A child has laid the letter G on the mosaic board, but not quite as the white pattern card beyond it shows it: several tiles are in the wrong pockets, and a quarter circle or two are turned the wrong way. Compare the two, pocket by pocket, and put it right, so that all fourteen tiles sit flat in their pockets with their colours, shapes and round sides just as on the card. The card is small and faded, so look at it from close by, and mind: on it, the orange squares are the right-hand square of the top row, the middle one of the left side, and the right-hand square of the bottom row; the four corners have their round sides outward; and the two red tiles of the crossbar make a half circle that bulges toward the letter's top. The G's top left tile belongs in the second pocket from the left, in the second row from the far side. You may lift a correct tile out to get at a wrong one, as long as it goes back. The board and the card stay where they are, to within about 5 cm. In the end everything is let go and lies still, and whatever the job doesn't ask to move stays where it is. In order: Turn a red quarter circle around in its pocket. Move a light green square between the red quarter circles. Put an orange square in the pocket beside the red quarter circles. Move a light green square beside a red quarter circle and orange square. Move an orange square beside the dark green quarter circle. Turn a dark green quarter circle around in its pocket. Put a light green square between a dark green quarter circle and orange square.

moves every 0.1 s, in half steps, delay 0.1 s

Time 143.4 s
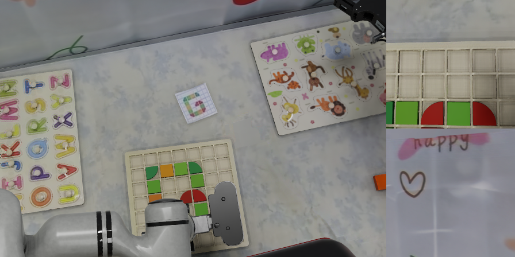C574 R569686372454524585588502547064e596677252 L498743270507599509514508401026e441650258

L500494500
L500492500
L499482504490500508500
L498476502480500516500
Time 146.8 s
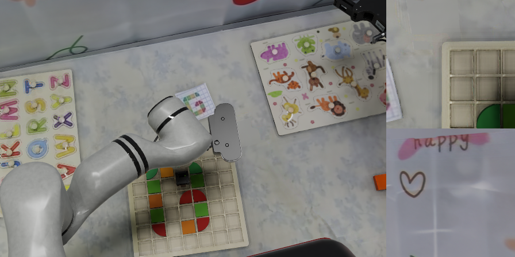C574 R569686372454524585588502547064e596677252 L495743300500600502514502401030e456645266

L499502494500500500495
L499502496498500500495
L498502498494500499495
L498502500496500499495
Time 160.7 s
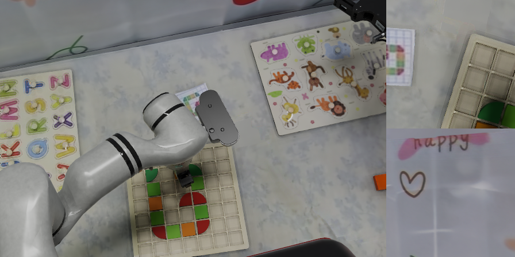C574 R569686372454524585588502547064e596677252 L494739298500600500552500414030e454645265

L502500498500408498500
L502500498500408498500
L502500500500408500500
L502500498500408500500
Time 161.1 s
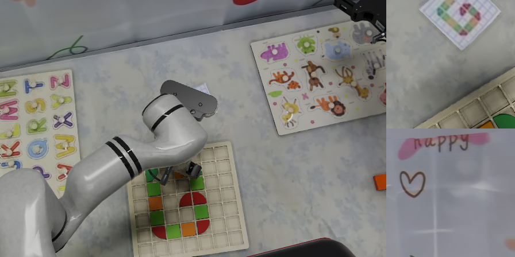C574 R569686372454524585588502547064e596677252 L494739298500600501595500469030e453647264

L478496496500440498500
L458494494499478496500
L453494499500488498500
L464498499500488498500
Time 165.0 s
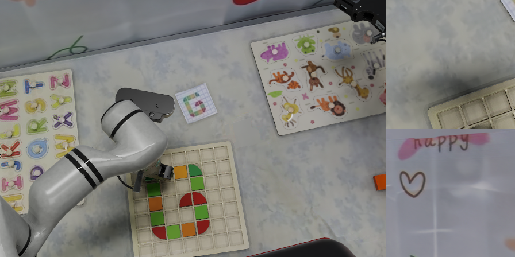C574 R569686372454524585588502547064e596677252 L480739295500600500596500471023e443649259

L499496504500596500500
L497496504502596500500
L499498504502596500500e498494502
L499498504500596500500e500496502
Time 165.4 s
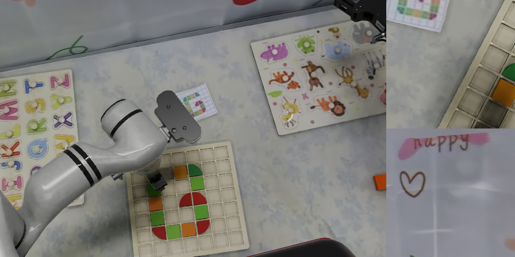C574 R569686372454524585588502547064e596677252 L480739295500600500551500414023e442646261

L500498502500596500500
L500498502500596500500
L499496504502596500500
L499496504502596500500
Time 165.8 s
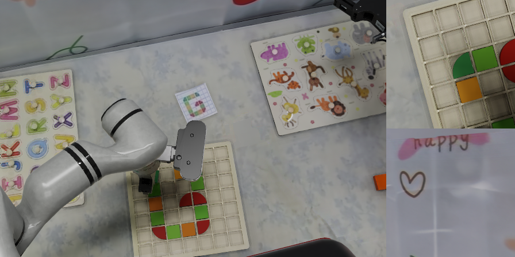C574 R569686372454524585588502547064e596677252 L480739295500600499487499401023e442645261

L500498502500596500500
L499498504500596500500
L499498504502596500500
L497498504502596500500e498498500
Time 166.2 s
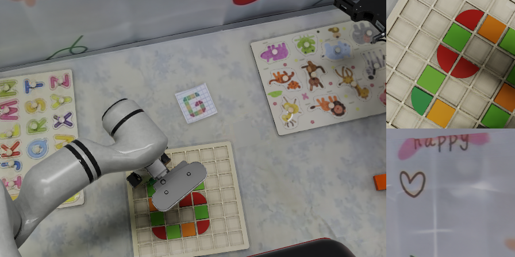C574 R569686372454524585588502547064e596677252 L480739295500600500417500444023e442642263

L499492504503562505500e504500503
L500490502506526511500
L502498500508518512500
L500508502509520514500
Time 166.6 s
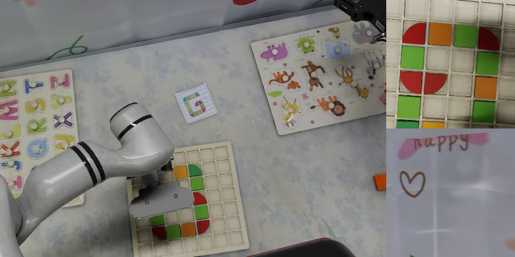C574 R569686372454524585588502547064e596677252 L480738296495600503402496480023e443641263

L500512502507512507500
L506512501
L500508502
L500504500
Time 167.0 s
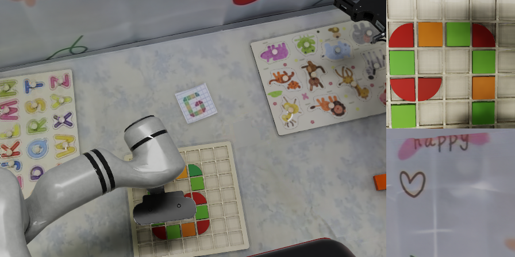C574 R569686372454524585588502547064e596677252 L480740296491599507401493486023e444642264

hold
hold
L500506500
L500510500500498502500
L500508500
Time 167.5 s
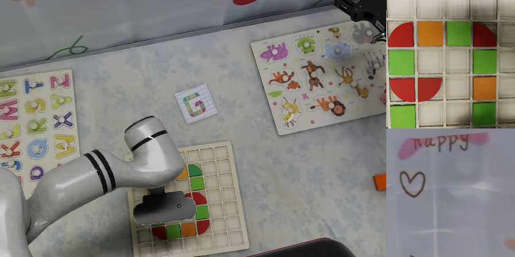C574 R569686372454524585588502547064e596677252 L480742296491599507401492486023e445642264

L502504500
L502502500
L504500499
L505500497
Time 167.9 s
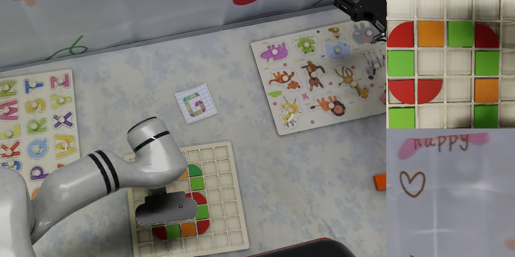C574 R569686372454524585588502547064e596677252 L480743296491599507401492485023e446643264

L503500496
hold
L500502498
hold
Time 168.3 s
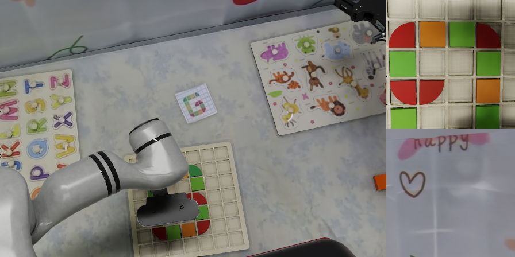C574 R569686372454524585588502547064e596677252 L480743295491599507401492486023e446643264

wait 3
L500500500500500500508
L500498500500500500508
L500494500500500500505
L502492500
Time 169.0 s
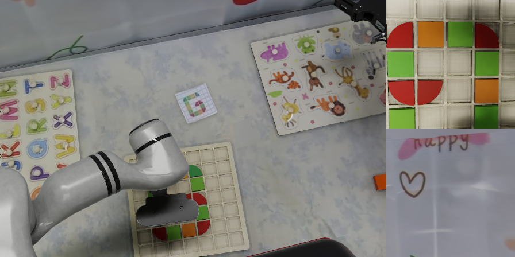C574 R569686372454524585588502547064e596677252 L480743295490599507401491485028e446643264

L502482500492500488500
L502472502484498478500
L520478502491496486500
L548486495
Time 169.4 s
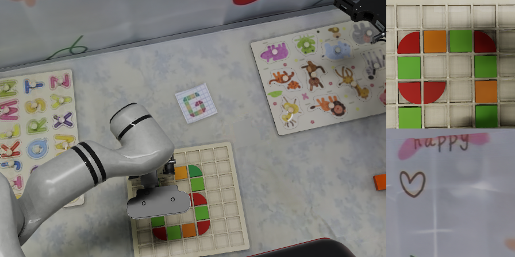C574 R569686372454524585588502547064e596677252 L481739295499600500401499486029e444641263

L572494488500502500500
L567498491
L556500493
L536498495
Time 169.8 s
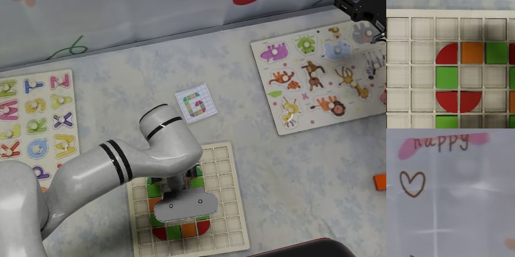C574 R569686372454524585588502547064e596677252 L493738292499600500401499485029e451642266

L529500498500502502500
L527502499
L529502498
L521502498
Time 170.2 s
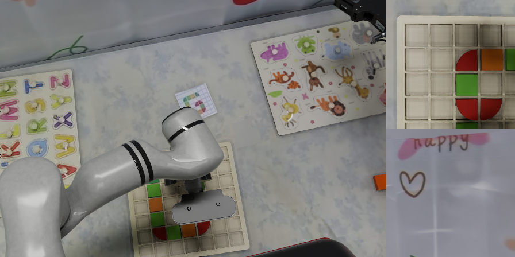C574 R569686372454524585588502547064e596677252 L499739291498600499401498485029e456642267

L518502500
L518500502
L514500501
L508504502
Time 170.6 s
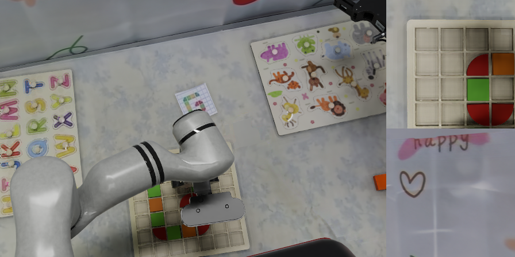C574 R569686372454524585588502547064e596677252 L502740291498600499401498485029e459643267

L504510503
L502508502
hold
hold
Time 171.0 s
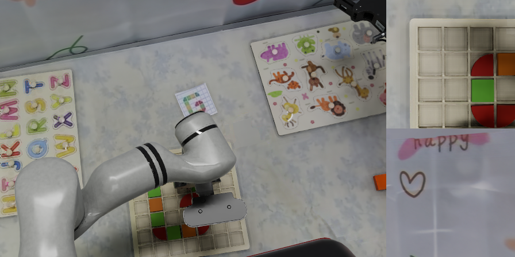C574 R569686372454524585588502547064e596677252 L503741291498600499401498485029e460644267

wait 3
L500506502502500502500
L502510502
L504510501
L502506500
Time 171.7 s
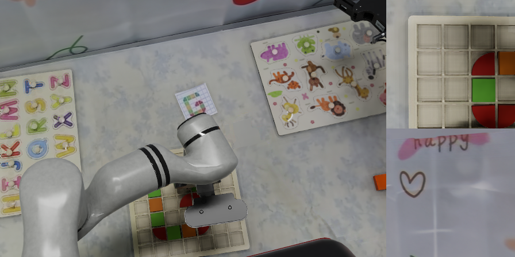C574 R569686372454524585588502547064e596677252 L503743291497600500401497485029e461644267

L500504500
hold
L502502500500500500495
L504502501500500500495
L502502500500500498495
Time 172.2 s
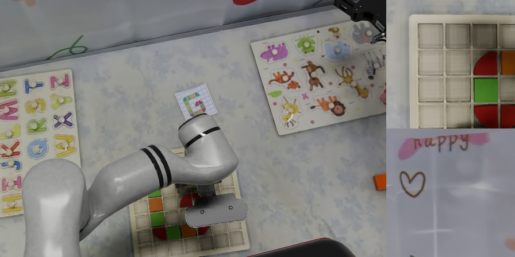C574 R569686372454524585588502547064e596677252 L503743291498600500401498485026e461645267

L500502500501500496495e487490504
L498502500501500496495e489490504
hold
L498502500500500500508
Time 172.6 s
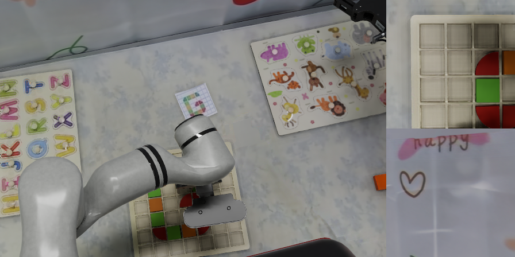C574 R569686372454524585588502547064e596677252 L503743291500600500401500486024e460644267

hold
hold
L498494500
L498488500
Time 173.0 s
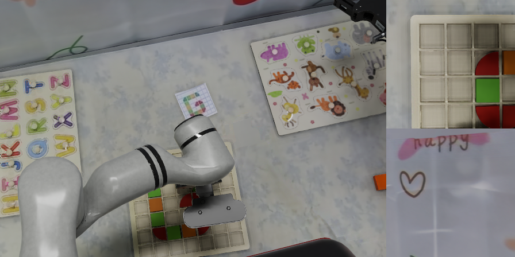C574 R569686372454524585588502547064e596677252 L503743291500600500401500486024e460643267

L498478502
L502472502
L502480502500458500500
L500492502500416500500
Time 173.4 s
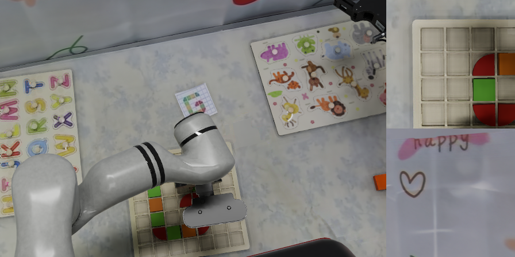C574 R569686372454524585588502547064e596677252 L503740291500600500402500479024e459642268

L500498502500408500500
L500500500500408500500
L500500500500408500500
L500500498500408500500
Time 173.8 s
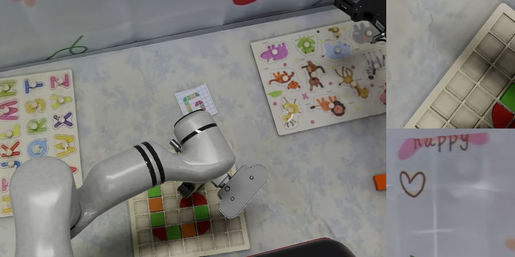C574 R569686372454524585588502547064e596677252 L503739292500600500438500421024e459643267

L500500498500408500500
L500500498500408498500
L474496507503442495500
L452492515507478493500
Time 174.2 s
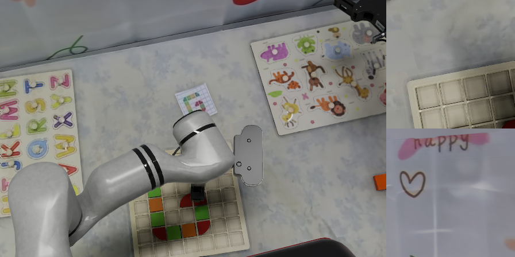C574 R569686372454524585588502547064e596677252 L503739291501600501499501400024e457646265

L445492520507486495500
L456498516505490495500
L465502513505490495500
L471504513505492497500
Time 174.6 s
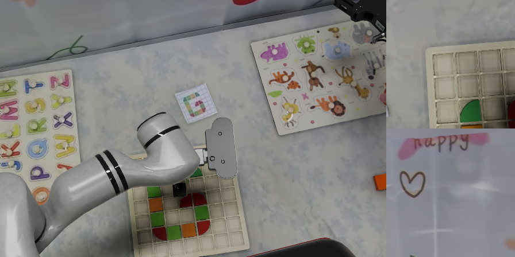C574 R569686372454524585588502547064e596677252 L494738294504600505509505401024e447646262

L476504509505494497500
L482502509505494497500
L482502507502494498500
L485502505
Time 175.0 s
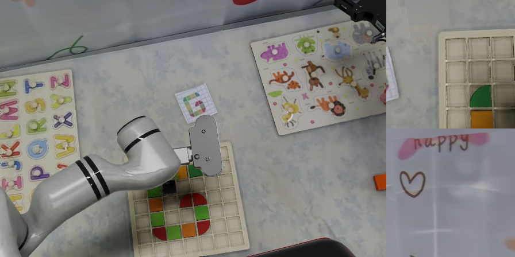C574 R569686372454524585588502547064e596677252 L490739296506599508514507401024e442647260

L489502504502498498500
L493506503
L496512501
L498508500
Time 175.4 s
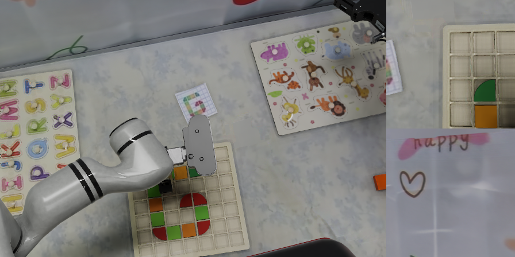C574 R569686372454524585588502547064e596677252 L488740297507599510515508401024e440648259

hold
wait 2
L500504498
L500510498
L500510498
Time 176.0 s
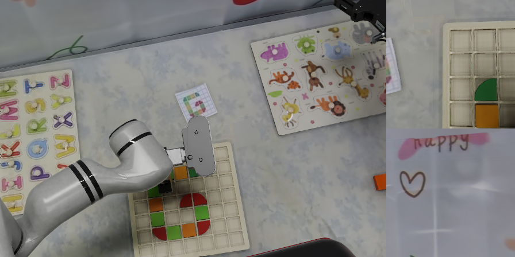C574 R569686372454524585588502547064e596677252 L488741297507599510515509401024e441648258

L500506500
L498502498
L497500495
L495500495
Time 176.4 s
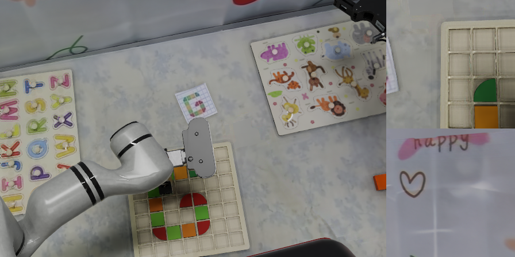C574 R569686372454524585588502547064e596677252 L488742296507599510515508401024e441649258

L492500498
L494502499
hold
hold
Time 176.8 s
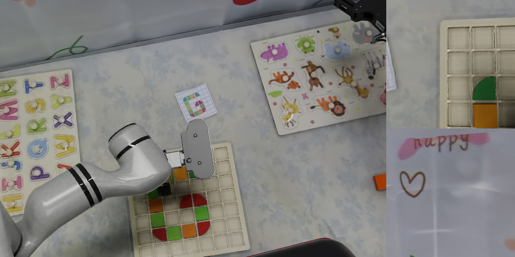C574 R569686372454524585588502547064e596677252 L487743296507599510515508401024e440649258

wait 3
L498500502498500500514
L500498502498500500506
L500494500
L500492498
